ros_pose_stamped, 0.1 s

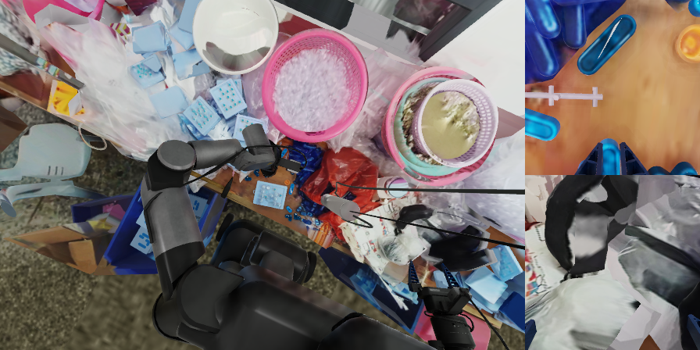R 236 -427 153, 76 27 -60, 35 -94 2, 101. L 342 192 24, 3 -25 -97, -99 -16 1, 11. Camera 228 191 993, 6 3 -100, 43 -90 0
right_pose: {position: {x: 0.2364, y: -0.4266, z: 0.1531}, orientation: {x: -0.879, y: -0.163, z: -0.443, w: 0.071}}
right_gripper: {position: 0.1010}
left_pose: {position: {x: 0.3420, y: 0.1919, z: 0.0240}, orientation: {x: 0.756, y: -0.642, z: 0.096, w: 0.087}}
left_gripper: {position: 0.0106}

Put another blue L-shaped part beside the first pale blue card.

left_pose: {position: {x: 0.3417, y: 0.1926, z: 0.0374}, orientation: {x: 0.755, y: -0.643, z: 0.095, w: 0.086}}
left_gripper: {position: 0.0000}
